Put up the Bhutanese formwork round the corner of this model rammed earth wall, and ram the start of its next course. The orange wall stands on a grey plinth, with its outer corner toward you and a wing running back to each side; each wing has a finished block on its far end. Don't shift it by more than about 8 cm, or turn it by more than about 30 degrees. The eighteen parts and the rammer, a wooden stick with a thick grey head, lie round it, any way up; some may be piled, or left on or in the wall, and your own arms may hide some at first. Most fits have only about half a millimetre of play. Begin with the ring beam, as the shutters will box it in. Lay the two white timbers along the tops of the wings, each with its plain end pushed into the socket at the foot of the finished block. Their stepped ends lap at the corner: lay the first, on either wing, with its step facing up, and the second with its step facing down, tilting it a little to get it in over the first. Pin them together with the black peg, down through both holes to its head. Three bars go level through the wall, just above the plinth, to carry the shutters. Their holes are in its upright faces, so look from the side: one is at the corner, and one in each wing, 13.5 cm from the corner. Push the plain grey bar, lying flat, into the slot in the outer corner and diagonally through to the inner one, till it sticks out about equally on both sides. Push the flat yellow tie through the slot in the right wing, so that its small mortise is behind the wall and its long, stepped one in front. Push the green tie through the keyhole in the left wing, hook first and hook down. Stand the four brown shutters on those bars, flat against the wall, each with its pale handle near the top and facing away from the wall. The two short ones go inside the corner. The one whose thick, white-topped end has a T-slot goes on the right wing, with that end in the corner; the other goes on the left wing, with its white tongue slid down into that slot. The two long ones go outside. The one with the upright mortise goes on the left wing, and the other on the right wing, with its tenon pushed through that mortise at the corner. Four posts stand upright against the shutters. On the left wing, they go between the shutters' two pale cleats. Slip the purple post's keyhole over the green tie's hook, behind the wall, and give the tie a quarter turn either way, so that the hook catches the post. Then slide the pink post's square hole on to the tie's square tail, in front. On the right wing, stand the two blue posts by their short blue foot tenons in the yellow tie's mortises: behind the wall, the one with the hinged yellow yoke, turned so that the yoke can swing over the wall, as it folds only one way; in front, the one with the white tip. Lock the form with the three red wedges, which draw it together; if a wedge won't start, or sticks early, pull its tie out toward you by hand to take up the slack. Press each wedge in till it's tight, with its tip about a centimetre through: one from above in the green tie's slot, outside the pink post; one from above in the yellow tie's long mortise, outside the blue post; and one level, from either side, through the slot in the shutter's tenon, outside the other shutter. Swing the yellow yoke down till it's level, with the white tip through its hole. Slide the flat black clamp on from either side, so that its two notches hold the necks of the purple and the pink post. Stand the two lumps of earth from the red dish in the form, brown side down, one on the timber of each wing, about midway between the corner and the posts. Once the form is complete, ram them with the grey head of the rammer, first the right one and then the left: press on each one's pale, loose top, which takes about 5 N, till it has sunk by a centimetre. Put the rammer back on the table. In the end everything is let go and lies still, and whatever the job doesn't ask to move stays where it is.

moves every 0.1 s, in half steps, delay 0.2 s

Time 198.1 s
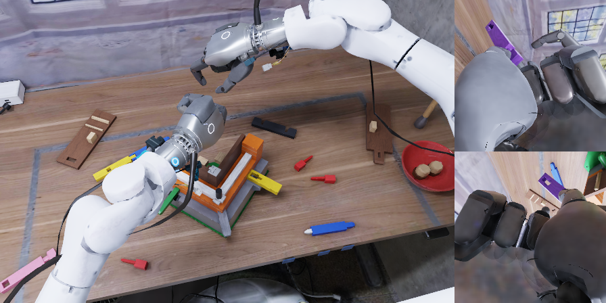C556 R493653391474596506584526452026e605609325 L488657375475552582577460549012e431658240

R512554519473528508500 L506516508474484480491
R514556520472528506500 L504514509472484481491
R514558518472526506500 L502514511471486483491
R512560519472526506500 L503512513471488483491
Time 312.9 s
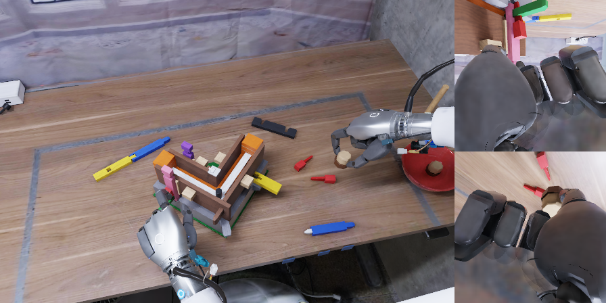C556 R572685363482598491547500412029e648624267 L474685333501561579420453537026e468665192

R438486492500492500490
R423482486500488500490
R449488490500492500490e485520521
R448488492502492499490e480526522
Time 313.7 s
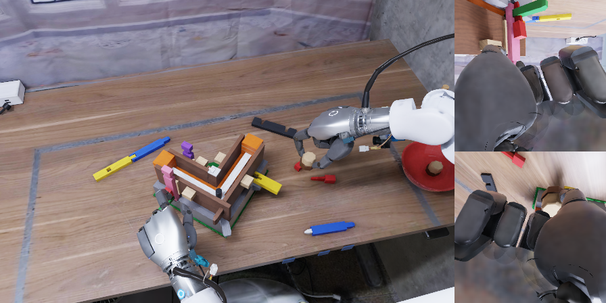C556 R549680359485598489557499418029e643629277 L474685333501561579420453537026e468665192

R437488489502490499490
R419482485502486500490
R447488492502490500490
R446488494502490499490
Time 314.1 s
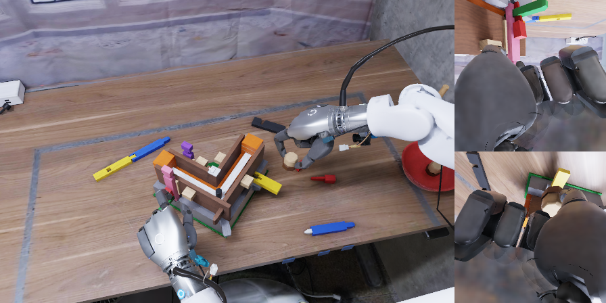C556 R538679358487598489562499421029e638632283 L474685333501561579420453537026e468665192

R436488491503488497490
R421484488504486499490
R447488492504492501490
R447490490504492501490
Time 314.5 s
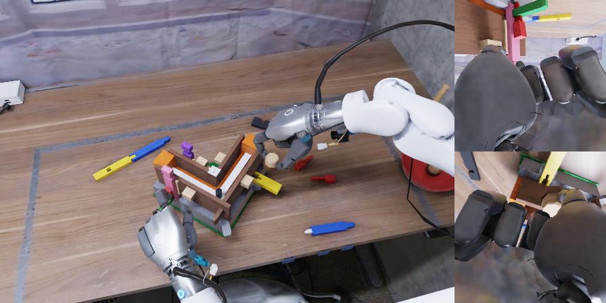C556 R527677356489599489567499426029e632636290 L474685333501561579420453537026e468665192

R437490489504488499490
R421486486504486499490
R450492494502492499490
R450496494502492499490
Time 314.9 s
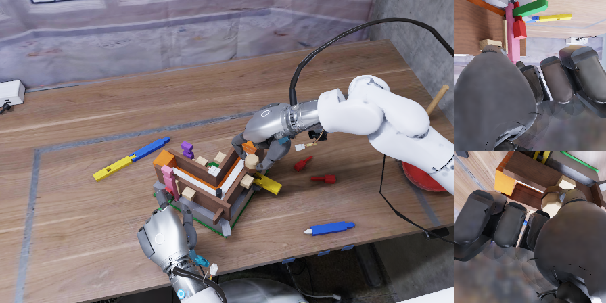C556 R515675354490599491572501431029e624639296 L474685333501561579420453537026e468665192

R438498494505490497490
R423494486505486497490
R453496491503490497490e470490532
R460500495502492499490e477486528
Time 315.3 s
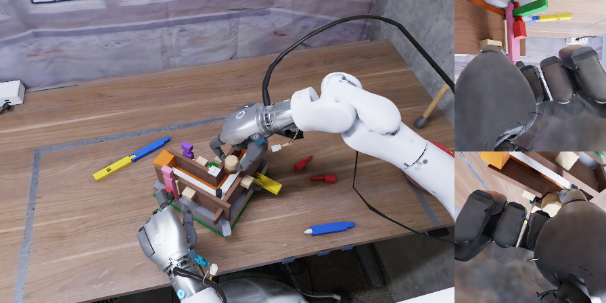C556 R503674352493599493577501436029e616641301 L474685333501561579420453537026e468665192

R460506497505494497490
R456506494505494497490
R463504493502494499490
R474502498
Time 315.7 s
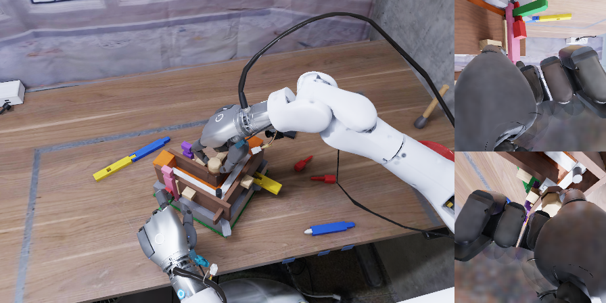C556 R495675351495600495580501440029e609640306 L474685333501561579420453537026e468665192

R482506498500496498490
R486510499e493492511
R488510499e496492507
R490510500502498500490
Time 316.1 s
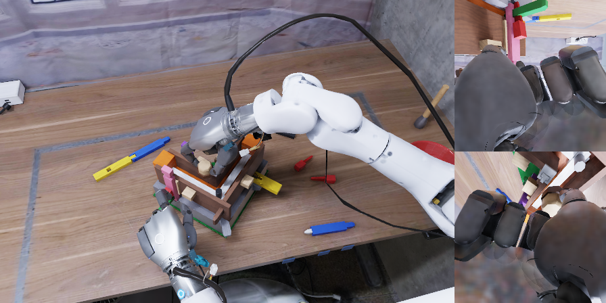C556 R490676350496600496582501443029e605640308 L474685333501561579420453537026e468665192

R488512499
R488512497500498498490
R491508496
R494502499
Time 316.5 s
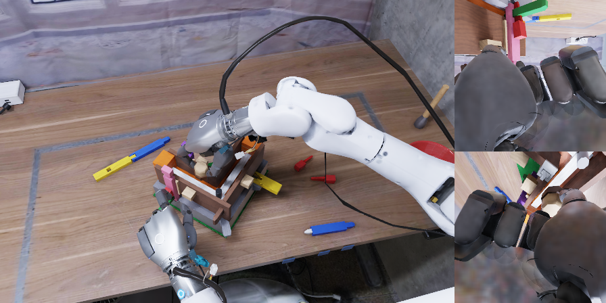C556 R488678350496600496582501443029e605640309 L474685333501561579420453537026e468665192

hold
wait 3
R500520502
R500536502498498500490
R500538498
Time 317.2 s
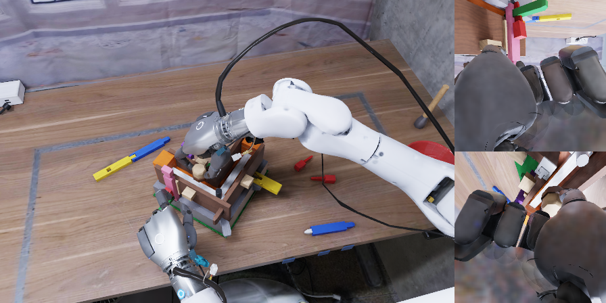C556 R487679350496600497583501444029e603640310 L474685333501561579420453537026e468665192

R500530498
R499524498
R501524496
R500520498
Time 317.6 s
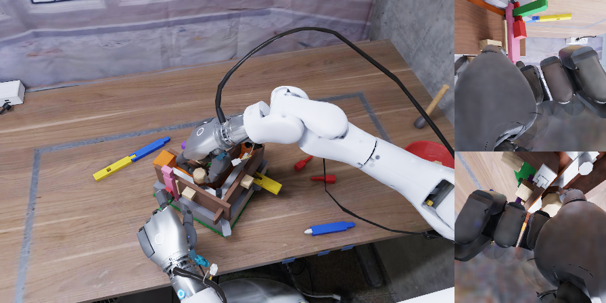C556 R487685350497600496583500445029e603641309 L474685333501561579420453537026e468665192

R500518498
R500516498
R500518498
R500516498
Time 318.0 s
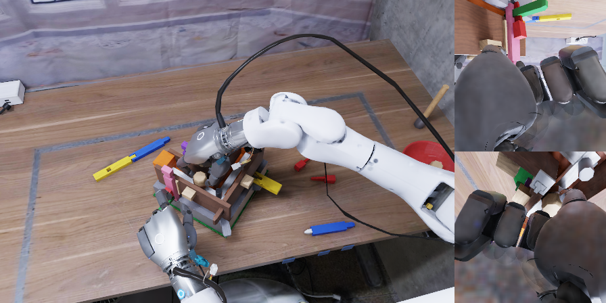C556 R487688350497600496583500445029e603642308 L474685333501561579420453537026e468665192

R500508498
hold
hold
hold
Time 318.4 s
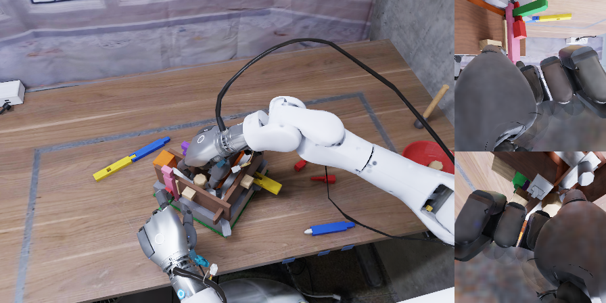C556 R487690350497600495583500445029e603643307 L474685333501561579420453537026e468665192

R500502500500500500514
R500502500500500500508
R500500500500500500505
hold
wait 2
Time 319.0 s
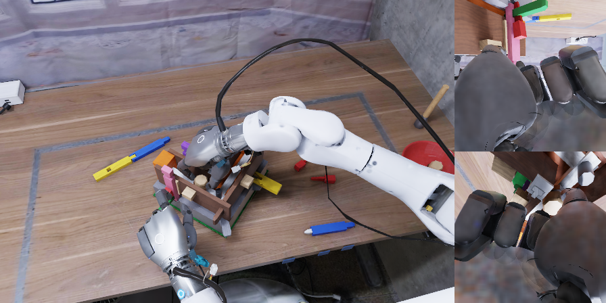C556 R487691350497600496583500445032e603643307 L474685333501561579420453537026e468665192

R500500502500500500511
R499498504500500500511
R499486504500500500506
R500474502
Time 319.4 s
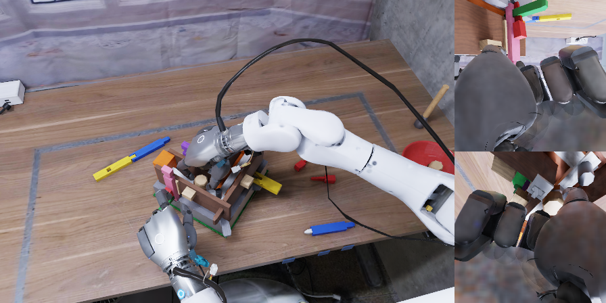C556 R487691350497600495583500445038e603643307 L474685333501561579420453537026e468665192

R500462502
R498454501
R498452501
R498452501
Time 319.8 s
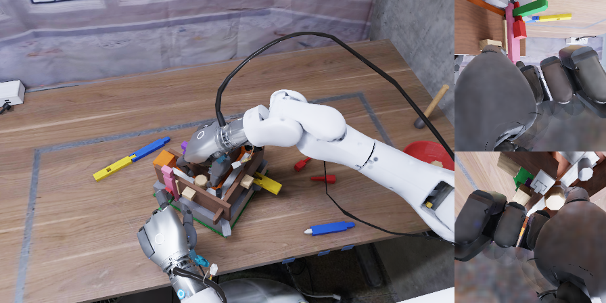C556 R487686350497600495583499445041e603641309 L474685333501561579420453537026e468665192

R498468501
R498484501
R498496500
R499496498
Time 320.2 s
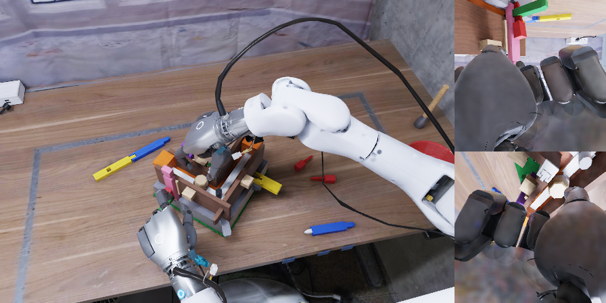C556 R487680351497600495583500445041e603640310 L474685333501561579420453537026e468665192

R499496498
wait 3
R526494504499504504500
R553488508499510506500
R573494513501514506500
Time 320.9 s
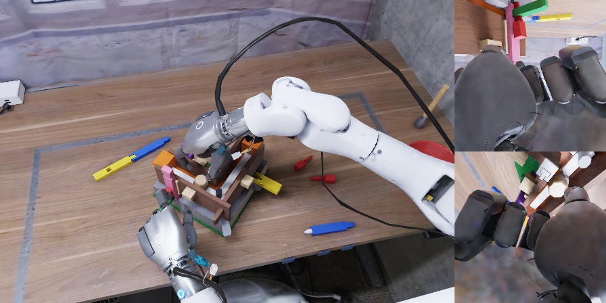C556 R488679350496600495583501444041e604640309 L474685333501561579420453537026e468665192

R574496509501514506500
R570502506501514504500
R570502508501514504500
R572502507501514504500
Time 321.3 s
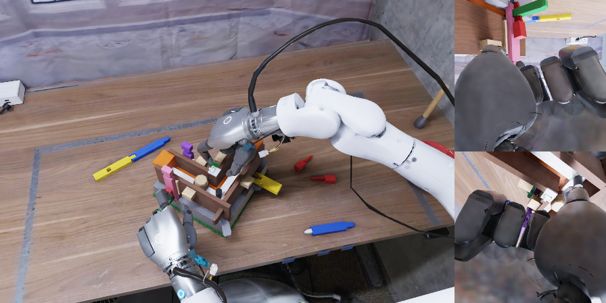C556 R501677353491600496578504437041e617638303 L474685333501561579420453537026e468665192

R576504510501514504500
R550504506501510502500
R550506506502510500500
R560502506502512500500
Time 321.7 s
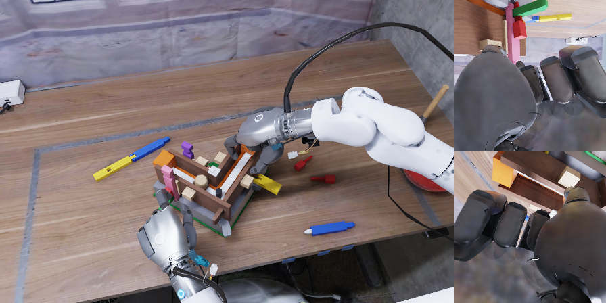C556 R514677354488599498571507430041e629635294 L474685333501561579420453537026e468665192

R578506510502514500500
R552504504502510500500
R552508504500510498500
R561504504502512499500
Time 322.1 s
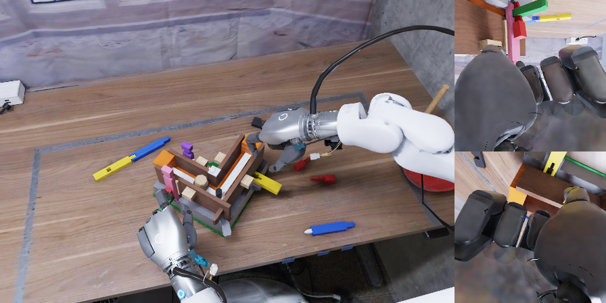C556 R526677356486599501565509425041e638629287 L474685333501561579420453537026e468665192

R578506510502514499500
R551506504500508498500e517498461
R552508504501508496500e510518459
R562506508502512499500
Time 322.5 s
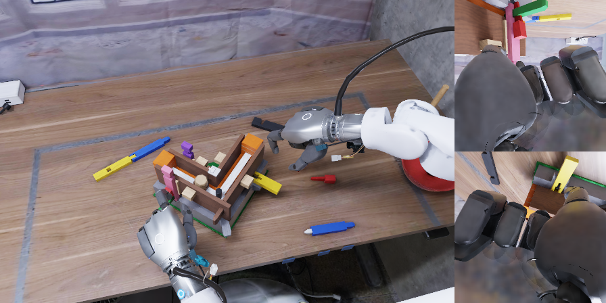C556 R537677358487599503559510420041e645621280 L474685333501561579420453537026e468665192

R581508515503516497500
R555508509501510496500e506522458
R556510507503510497500e500536457
R561506510503512497500
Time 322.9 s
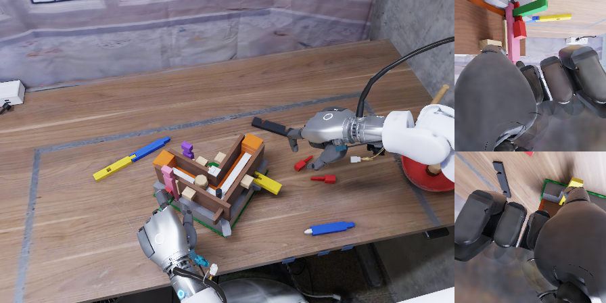C556 R549678359489599505554511416041e647622272 L474685333501561579420453537026e468665192

R577508512503514495500
R553506508503510497500
R554508506501510496500
R566508507501510494500
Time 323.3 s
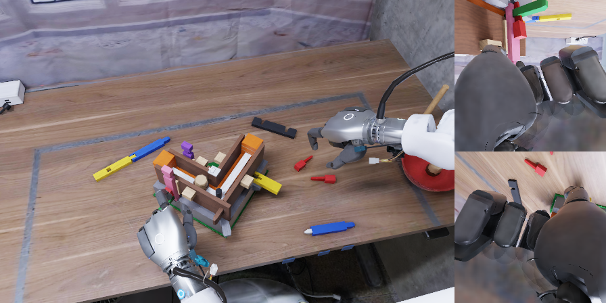C556 R560679361492599509548511413041e648626264 L474685333501561579420453537026e468665192

R579510512504512493500
R555508509501508494500
R554508506501508494500
R564508509504510493500
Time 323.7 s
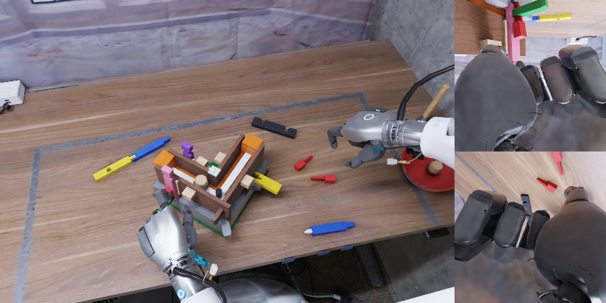C556 R572679362496599511542512410041e649627257 L474685333501561579420453537026e468665192

R580512510502512490500
R554510506501508494500
R554508506502508492500
R564510507502508490500
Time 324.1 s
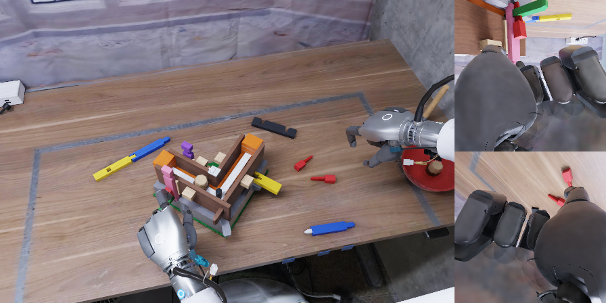C556 R583680364502599513537511408041e649628253 L474685333501561579420453537026e468665192

R578512510502510490500
R554510506501506494500
R553510508502506492500
R566512509503508488500
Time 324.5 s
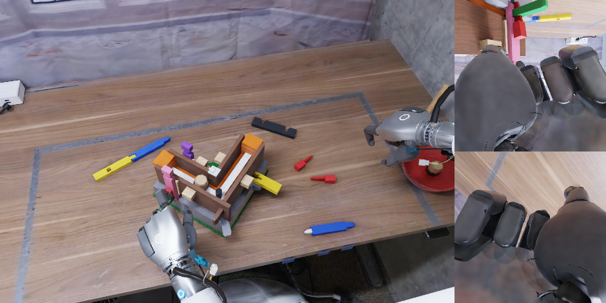C556 R595682366508599515533511406041e650628249 L474685333501561579420453537026e468665192

R578514510503510488500
R550510506501506494500
R552512506502504492500
R564514509503504488500
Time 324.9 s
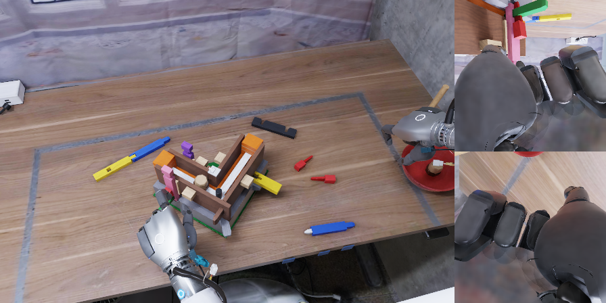C556 R606683368515598516530511405041e650627247 L474685333501561579420453537026e468665192

R578518510503508488500
R552512506502506492500e497506493
R552514504500504492500
R564516509501504488500
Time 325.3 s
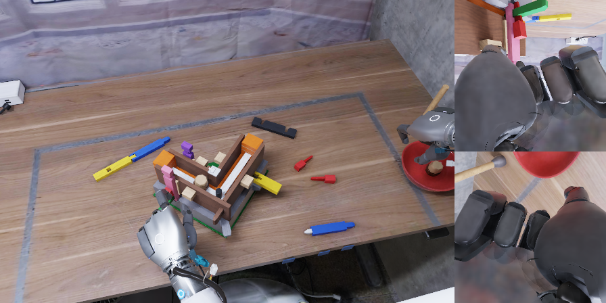C556 R618685370522596518527511404041e650627246 L474685333501561579420453537026e468665192

R577520512503506486500
R548516505502502492500
R542518504499502494500
R544520506500502492500
